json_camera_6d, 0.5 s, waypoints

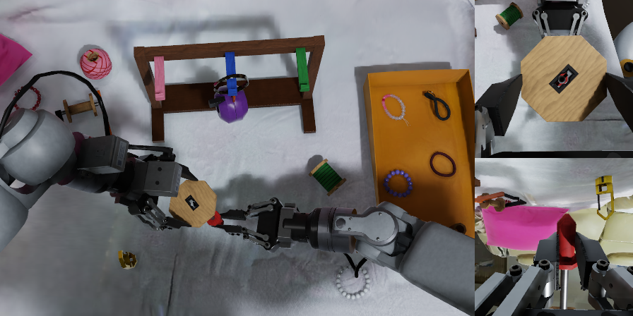R -35 113 1153, -94 -3 35, -15 94 -29, 16. L -74 71 1034, 64 30 71, -12 95 -30, 76. Camera 1229, 0 -32 -95
{"right": {"position": [-0.035, 0.113, 1.153], "rotation": [0.323, 0.327, 0.888, -0.145, 0.945, -0.295], "gripper": 0.016}, "left": {"position": [-0.074, 0.071, 1.034], "rotation": [0.758, -0.104, -0.643, -0.122, 0.947, -0.297], "gripper": 0.076}}

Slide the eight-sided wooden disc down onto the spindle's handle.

{"right": {"position": [-0.034, 0.113, 1.153], "rotation": [0.323, 0.328, 0.888, -0.146, 0.944, -0.295], "gripper": 0.000}, "left": {"position": [-0.071, 0.075, 1.044], "rotation": [0.758, -0.105, -0.643, -0.121, 0.947, -0.298], "gripper": 0.035}}
